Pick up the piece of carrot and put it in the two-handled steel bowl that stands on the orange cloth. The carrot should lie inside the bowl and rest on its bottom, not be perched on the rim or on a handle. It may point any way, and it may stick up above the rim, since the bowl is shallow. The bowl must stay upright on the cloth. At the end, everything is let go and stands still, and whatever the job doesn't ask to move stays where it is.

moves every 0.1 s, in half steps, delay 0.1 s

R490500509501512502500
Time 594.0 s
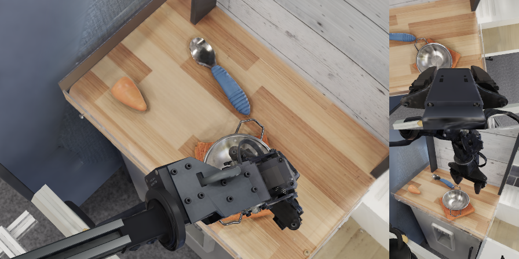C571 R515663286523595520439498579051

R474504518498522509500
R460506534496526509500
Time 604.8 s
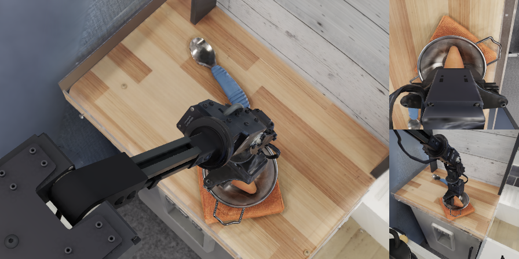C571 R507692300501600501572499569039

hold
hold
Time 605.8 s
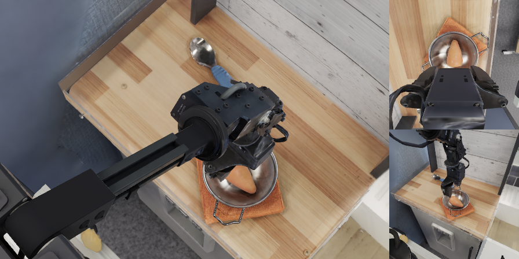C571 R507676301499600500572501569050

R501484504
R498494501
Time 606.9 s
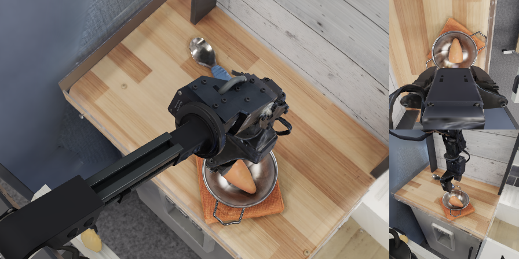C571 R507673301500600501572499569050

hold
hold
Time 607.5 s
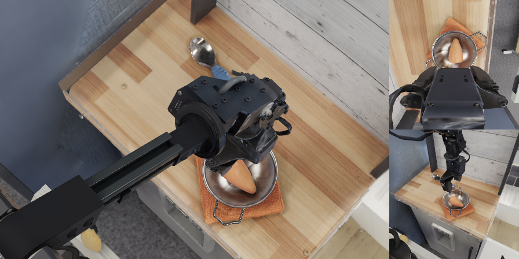C571 R507673301500600501572499569050

hold
hold
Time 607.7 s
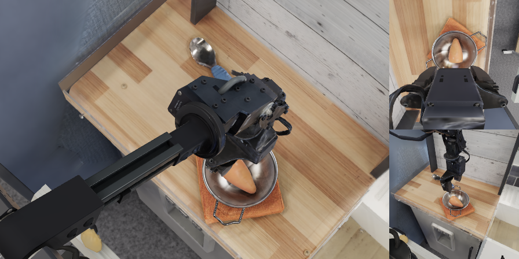C571 R507673301500600501572499569050

done
